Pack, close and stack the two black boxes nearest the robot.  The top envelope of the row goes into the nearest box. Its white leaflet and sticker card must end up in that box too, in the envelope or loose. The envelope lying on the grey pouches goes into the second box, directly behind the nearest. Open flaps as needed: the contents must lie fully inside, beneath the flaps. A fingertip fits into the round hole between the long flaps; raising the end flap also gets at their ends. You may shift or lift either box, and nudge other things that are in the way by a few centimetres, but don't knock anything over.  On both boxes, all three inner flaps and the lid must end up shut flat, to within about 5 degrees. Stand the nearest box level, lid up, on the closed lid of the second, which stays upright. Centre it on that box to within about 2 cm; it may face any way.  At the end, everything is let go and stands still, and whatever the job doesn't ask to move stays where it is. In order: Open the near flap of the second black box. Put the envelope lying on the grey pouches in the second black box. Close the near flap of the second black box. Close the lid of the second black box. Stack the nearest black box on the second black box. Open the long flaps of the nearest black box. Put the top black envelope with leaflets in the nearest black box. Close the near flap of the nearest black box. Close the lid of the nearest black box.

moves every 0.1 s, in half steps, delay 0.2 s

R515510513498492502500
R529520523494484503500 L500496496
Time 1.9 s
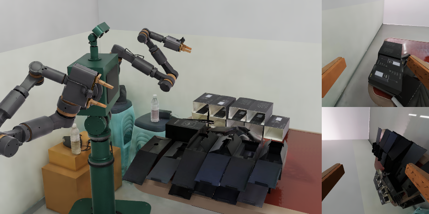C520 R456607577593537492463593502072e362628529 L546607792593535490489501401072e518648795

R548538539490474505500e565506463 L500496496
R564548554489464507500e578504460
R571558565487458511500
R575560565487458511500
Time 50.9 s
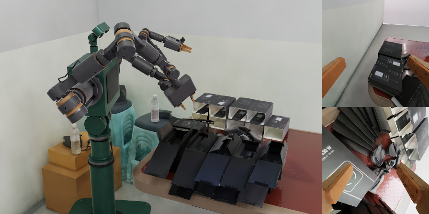C520 R540657690543580542573442536047e470556609 L547607792593535490489501401072e518649795

R529568586484482484493
R526576582484484484490
R526580582484484484492
R524576576486484485491
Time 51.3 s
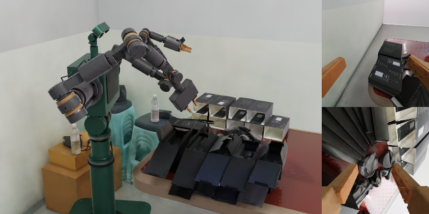C520 R548670708548579538561438550035e474565631 L547607792593535490489501401072e518649795

R521568570488484485494
R515550551491490489495
R508536535493492493500
R504516518496496496500
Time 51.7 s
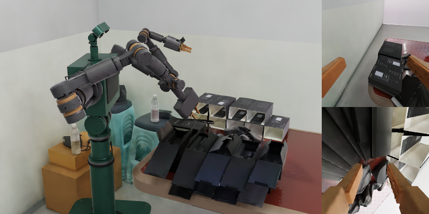C520 R552685721553577536549438561027e477577647 L547607792593535490489501401072e518649795

R499504506
hold
hold
hold
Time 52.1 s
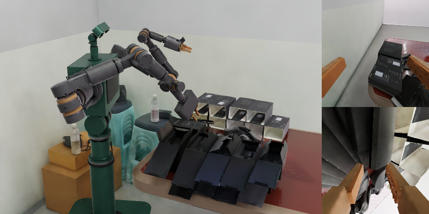C520 R553686723553577536547438562026e477582651 L547607792593535490489501401072e518649795

R509508509
R520518514
R518520514
R511516511
R509514509
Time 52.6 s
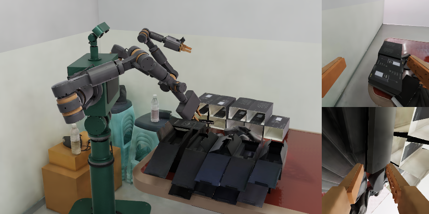C520 R556689725554577536547438562026e478585652 L547607792593535490489501401072e518649795

R511516507
R504510504500498500475
R500502502500498500475
R500500500500498500484
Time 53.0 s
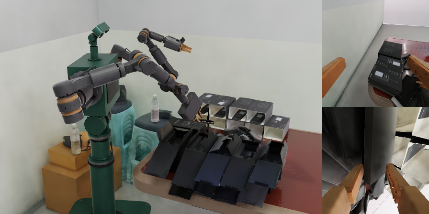C520 R558692727553577536547438563017e479589653 L547607792593535490489501401072e518649795

R500500500500500500490
R500500500500500500490
R500500500498500500490
R497490490
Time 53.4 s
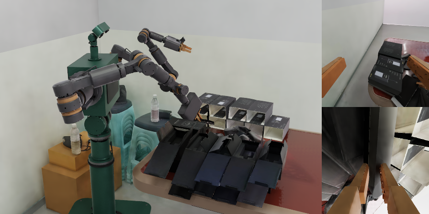C520 R558691727553576536547438562012e480588652 L547607792593535490489501401072e518649795

R492482481
R490478479
R492476477
R488470479504500498490
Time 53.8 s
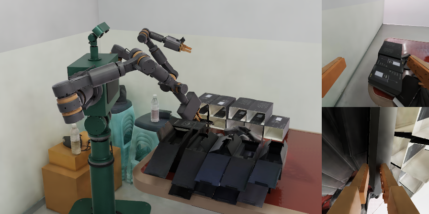C520 R556689724553577535547439563012e479585651 L547607792593535490489501401072e518649795

R486468479506500495490
R484462482508502495490
R482456482511502493490
R480454484517502490490
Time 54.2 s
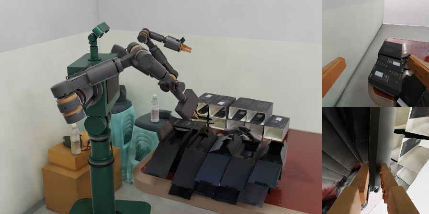C520 R553683720555575538546436561011e477578647 L547607792593535490489501401072e518649795

R480454486521504488490
R479450488526506483490
R477448488530506481490
R481462488523506486490
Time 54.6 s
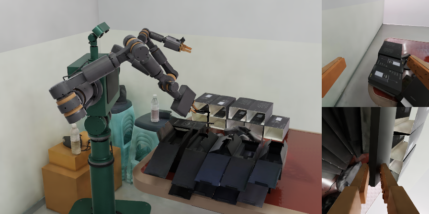C520 R549671718563561548540421547011e473569642 L547607792593535490489501401072e518649795

R487472491517504490490
R494486497508502495490e503498490
hold
hold
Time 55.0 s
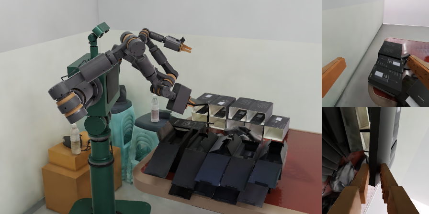C520 R546665716570548553534413535011e471566641 L547607792593535490489501401072e518649795

hold
hold
R493482487
R487464475
R482440460
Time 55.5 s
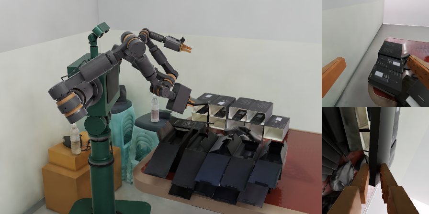C520 R545664715569549553535413535011e470564638 L547607792593535490489501401072e518649795

R474426446
R471434431500506498490
R468450419500510500490
R465470411498520500490
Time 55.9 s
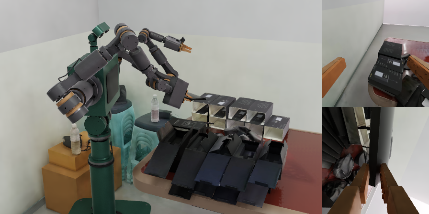C520 R540651704570549552535413534011e462554630 L547607792593535490489501401072e518649795

R464482405498528500490
R458496402496526500490
R460498400496528500490
R459500398496528500490
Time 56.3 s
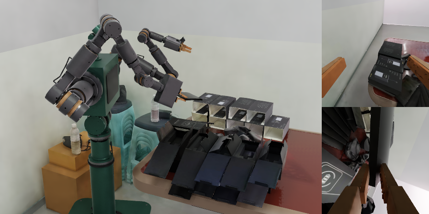C520 R532647684578550538541414529011e448545627 L547607792593535490489501401072e518649795

R457498398496528500490
R459498398496528500490
R460498400496528498490
R457500398496528500490
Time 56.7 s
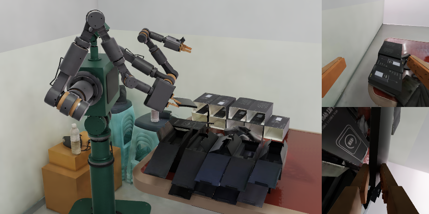C520 R523647662583552519548415522011e435540629 L547607792593535490489501401072e518649795

R457500398496528500490e457490494
R459498398498528500490e461492492
R457500398498528500490
R460502400496528500490
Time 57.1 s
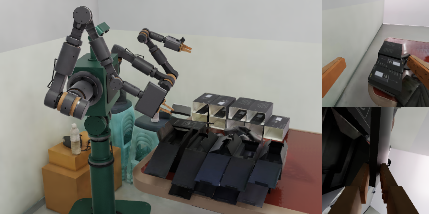C520 R515648642585552502551415515011e426538631 L547607792593535490489501401072e518649795

R460504404496528500490
R461516415498518500490
R462530425500508500490
R468536445
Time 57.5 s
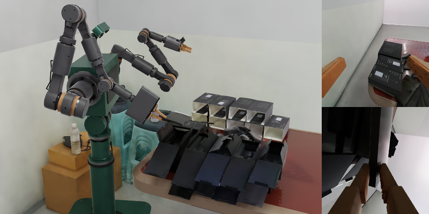C520 R506649619584551484553415506011e422538629 L547607792593535490489501401072e518649795

R478532462
R488518481
R495506494
hold
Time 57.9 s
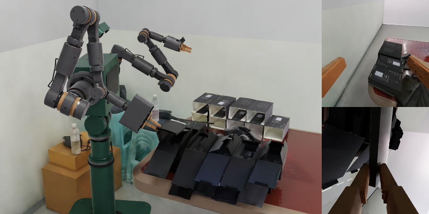C520 R501655611583552482554416505011e434540626 L547607792593535490489501401072e518649795

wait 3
R500518500499500492491
R500536500496500482491
R492560501494500482491
R492564503494500479491
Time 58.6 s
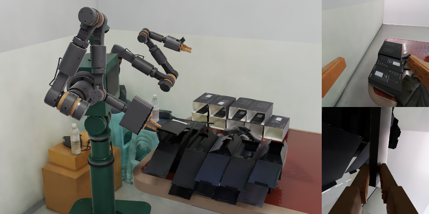C520 R502657611588545482546411504010e446551635 L547607792593535490489501401072e518649795

R491560509495498490491e572660617
R494552517496494502491
R504526516
R506518521
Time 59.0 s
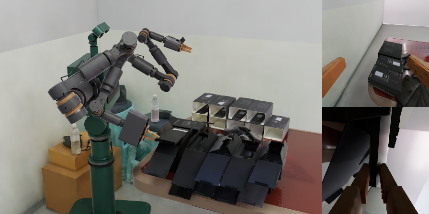C520 R501667611591536480537408506010e466577658 L547607792593535490489501401072e518649795

R509510525
R509506525
R506500518500500502514
R501494508498500504506
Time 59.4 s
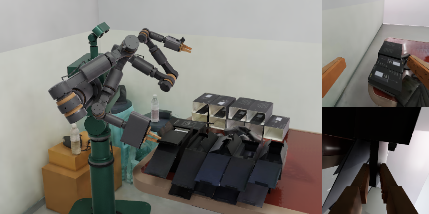C520 R503669615591535480537407505010e465578660 L547607792593535490489501401072e518649795

R496490502501500506508
R492490503503500510500
R482488500506500521500
R474486501509500529500
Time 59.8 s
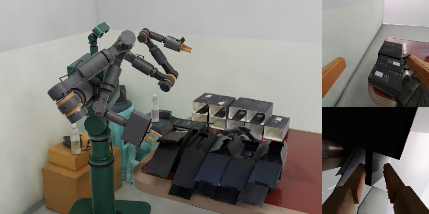C520 R502669617589541481543410506023e460567652 L547607792593535490489501401072e518649795

R483482490519502530500e430368324
R490484481529502531500e412386284
R495482472531502531500
R497484472532502533500
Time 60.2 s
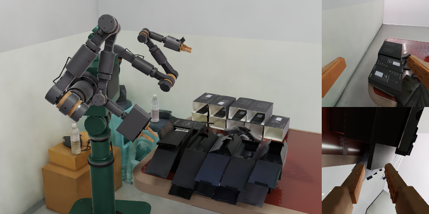C520 R496668616575565488565424497023e447547622 L547607792593535490489501401072e518649795

R502486476533502533500
R506488477533500531500
R510492477535500529500
R512496479537500524500
